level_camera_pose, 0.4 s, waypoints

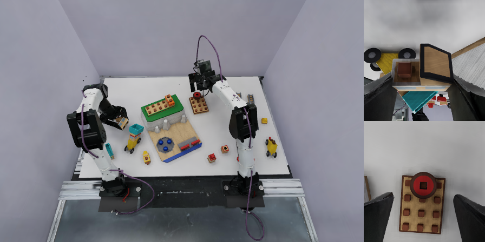R 111 813 723, -20 70 69, 96 0 28, 76. L -315 860 497, 18 98 -7, 39 0 92, 63. Camera 950, 1 86 51, 100 -1 0
R528703431480570569596500528076 L421715374518598493539500592063

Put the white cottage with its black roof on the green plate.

L418699374496600503568500573050
